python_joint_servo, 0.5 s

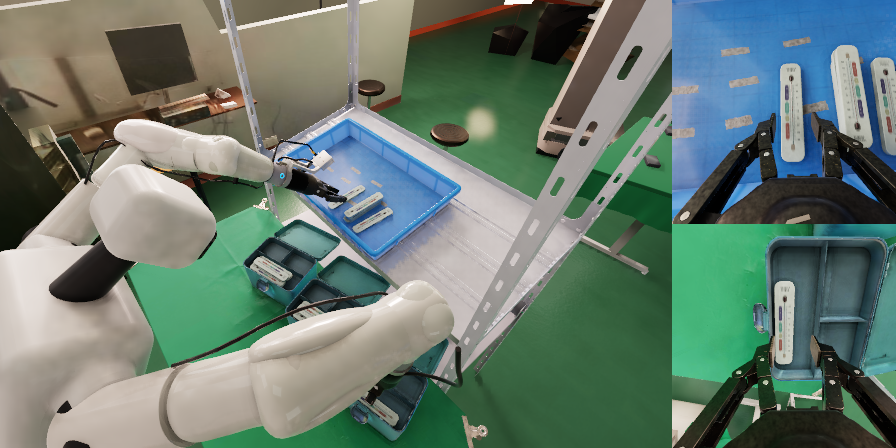R joints 150 -56 -153 40 -31 -83 -28, 423 -370 188, 1 10 -99, 97 26 3, 43. L joints -143 74 105 -74 111 58 -151, 719 121 316, 76 -8 -65, -10 -99 0, 44. Camera 178 -517 1047, 44 54 -72, 77 -64 0
right.servo_j([2.618, -0.985, -2.679, 0.699, -0.538, -1.440, -0.484])
right.gripper.move(0.043)
left.servo_j([-2.502, 1.289, 1.835, -1.295, 1.940, 1.007, -2.644])
left.gripper.move(0.044)

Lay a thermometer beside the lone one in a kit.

right.gripper.move(0.044)
left.servo_j([-2.448, 1.287, 1.793, -1.278, 1.978, 1.020, -2.625])
